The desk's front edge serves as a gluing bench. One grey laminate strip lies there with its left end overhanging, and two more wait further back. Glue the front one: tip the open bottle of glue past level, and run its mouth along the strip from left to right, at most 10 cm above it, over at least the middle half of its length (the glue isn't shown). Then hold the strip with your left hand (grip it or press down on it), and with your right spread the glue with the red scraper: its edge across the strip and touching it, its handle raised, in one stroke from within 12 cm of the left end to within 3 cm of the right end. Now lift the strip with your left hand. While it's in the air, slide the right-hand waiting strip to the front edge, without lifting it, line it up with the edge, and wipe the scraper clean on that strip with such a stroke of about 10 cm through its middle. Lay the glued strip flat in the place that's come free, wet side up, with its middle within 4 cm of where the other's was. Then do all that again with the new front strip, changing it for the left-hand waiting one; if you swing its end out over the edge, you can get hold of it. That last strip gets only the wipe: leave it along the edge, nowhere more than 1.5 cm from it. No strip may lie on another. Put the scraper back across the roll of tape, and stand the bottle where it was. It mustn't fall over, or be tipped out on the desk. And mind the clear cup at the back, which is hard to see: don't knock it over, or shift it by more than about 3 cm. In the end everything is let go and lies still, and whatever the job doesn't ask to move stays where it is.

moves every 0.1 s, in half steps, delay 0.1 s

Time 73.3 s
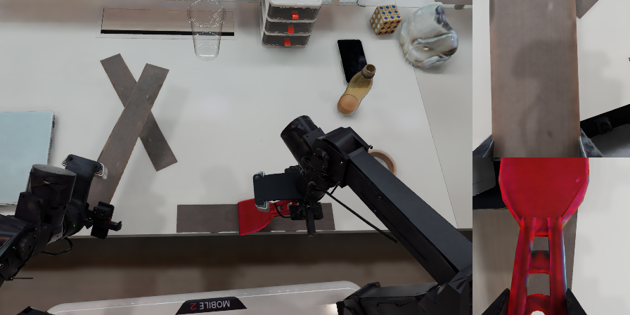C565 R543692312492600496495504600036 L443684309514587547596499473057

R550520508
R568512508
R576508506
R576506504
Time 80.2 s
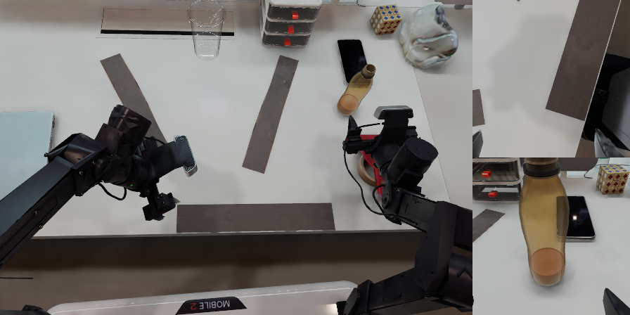C565 R589689366491529595600501509085 L475680317546588512527499404080

R506494504 L449480456498546498500
R506494504 L471484467498532496500
R504496502 L492492481498518496500
L501496488498510496500
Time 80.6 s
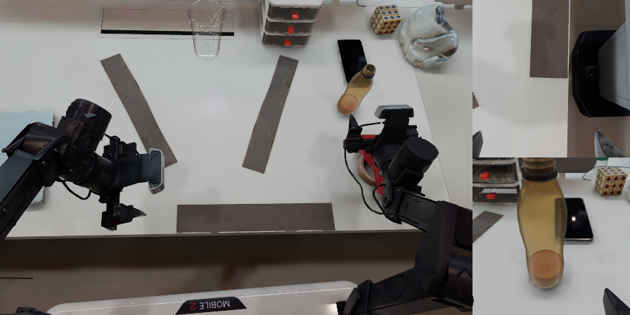C565 R590688367492529596600501508085 L467677312548588501506498400080

L504498494
L506498495
L506498495
L506498495
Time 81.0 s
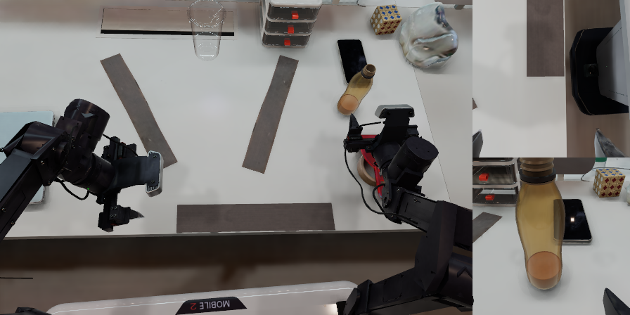C565 R590688367492528596600500508085 L467677311548588501504499400080

L504498496
hold
hold
hold
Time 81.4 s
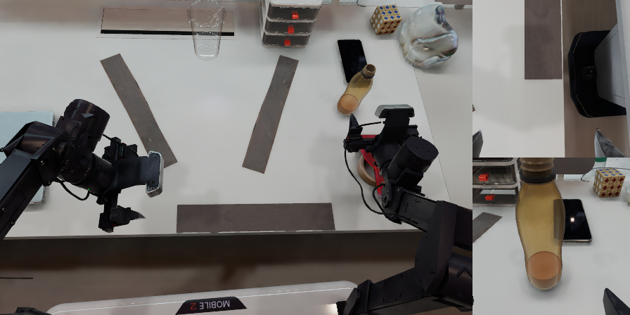C565 R590688367492528596600500508085 L468677311549587500504498400080

hold
R499502512
R498506524
R494512550
R492514570
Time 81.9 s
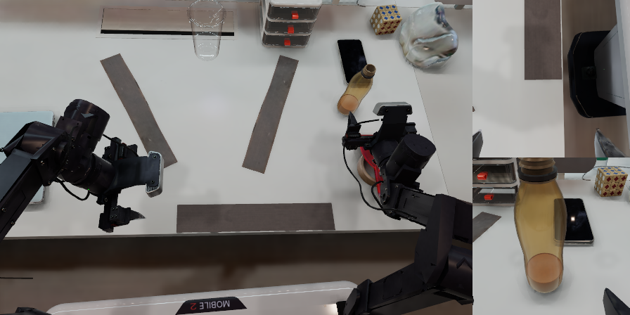C565 R589690371492529595600501508085 L468677311549587500504498400080

R492516578
R494516576
R497514562
R498510550
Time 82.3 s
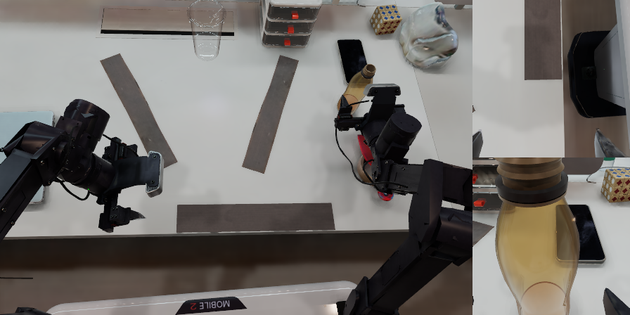C565 R588694385492529595600500508085 L468677311549587500504498400080

R499506532
R498504520
R499502510500500500460
R500500504500498500460
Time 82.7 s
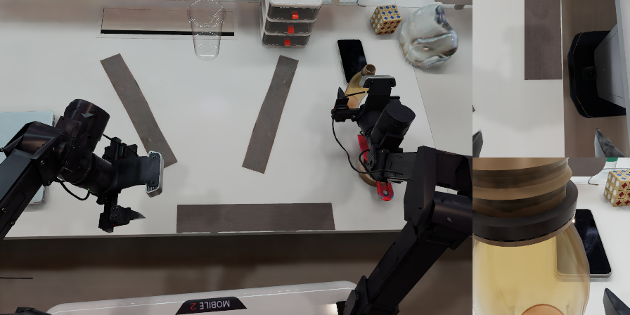C565 R587695390492528596600500508079 L468677311549587500504498400080

R500500500500500500461
R500498500500498500480
R500498500500498500484
R500500500500498500484
